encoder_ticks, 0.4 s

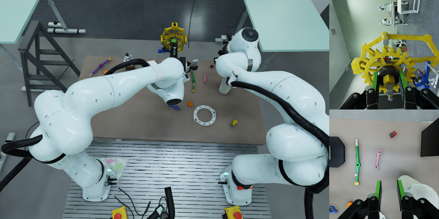R joints -2 -8 14 -126 1 138 9, 575 -291 202, 34 4 -94, 9 -100 0, 32. L joints -38 3 -10 -117 114 125 -33, 585 -6 338, 100 2 -1, -1 2 -100, 38. Camera -143 27 1050, 44 0 -90, 3 -100 1
2022,1959,2203,617,2054,3613,2148,32,1610,2082,1932,716,3343,3472,1667,38

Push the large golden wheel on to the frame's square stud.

2022,1959,2203,617,2054,3613,2148,32,1615,2095,1935,733,3349,3480,1668,0
